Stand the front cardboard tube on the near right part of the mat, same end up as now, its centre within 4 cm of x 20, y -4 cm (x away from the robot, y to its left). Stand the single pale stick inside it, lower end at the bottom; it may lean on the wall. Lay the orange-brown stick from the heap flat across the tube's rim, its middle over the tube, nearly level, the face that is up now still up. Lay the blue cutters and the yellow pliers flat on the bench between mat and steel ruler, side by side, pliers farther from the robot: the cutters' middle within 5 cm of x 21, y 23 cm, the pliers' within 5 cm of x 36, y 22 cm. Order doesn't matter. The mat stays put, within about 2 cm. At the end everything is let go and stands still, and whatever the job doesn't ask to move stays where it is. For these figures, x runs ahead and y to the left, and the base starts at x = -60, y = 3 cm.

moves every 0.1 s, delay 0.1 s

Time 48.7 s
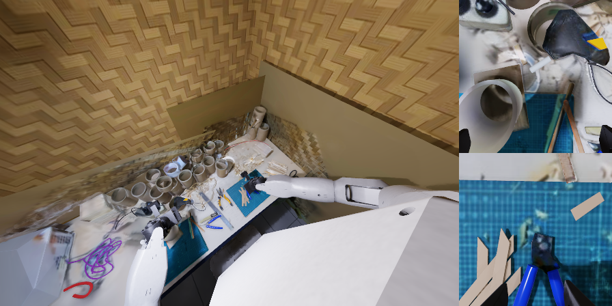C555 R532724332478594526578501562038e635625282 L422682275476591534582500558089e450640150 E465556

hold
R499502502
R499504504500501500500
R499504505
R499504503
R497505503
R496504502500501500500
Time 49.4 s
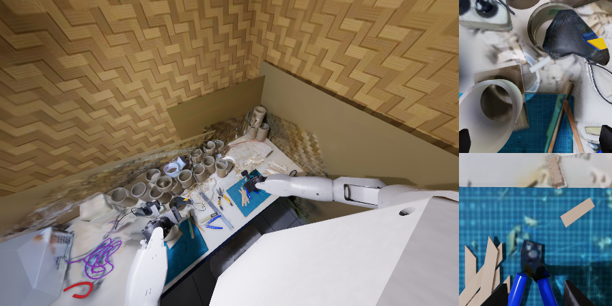C555 R533726334479594527579501561038e634625283 L422682275476591534582500558089e450640150 E465556

R496504503
R496505502
R497504503
R498505503500501500500
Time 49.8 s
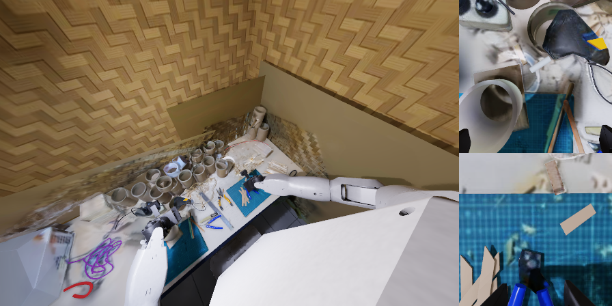C555 R532727336479594527580501560038e632627283 L422682275476591534582500558089e450640150 E465556

R497506502
R497505501
R497505500
R498507500
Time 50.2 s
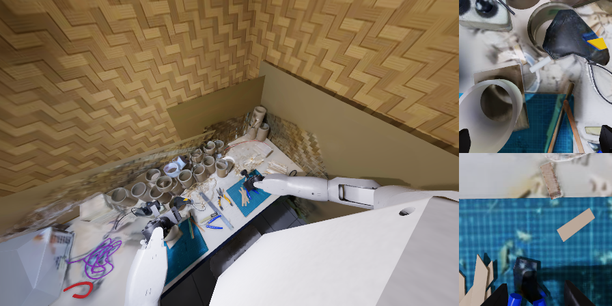C555 R532730337480594527581501559038e631628283 L422682275476591534582500558089e450640150 E465556

R498506500
R497506498
R497507498
R498506498
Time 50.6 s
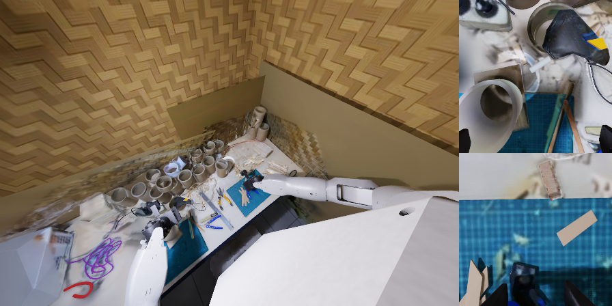C555 R532732338480594527581500559038e630628283 L422682275476591534582500558089e450640150 E465556

R498506498
R498507499
R498505499
R498505498
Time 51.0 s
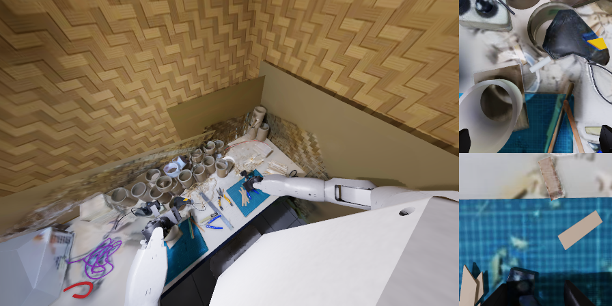C555 R532734338479594527581501559038e629629283 L422682275476591534582500558089e450640150 E465556

R499507497
R499508497
R500500500
R500500500
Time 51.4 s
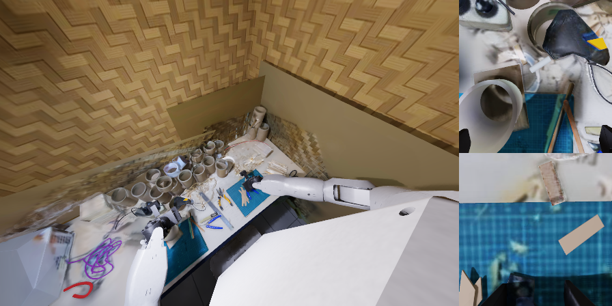C555 R531735339479594527581501559038e628630283 L422682275476591534582500558089e450640150 E465556

hold
hold
R500500499500500500462
R500499499500500500462
R501499499500500500477
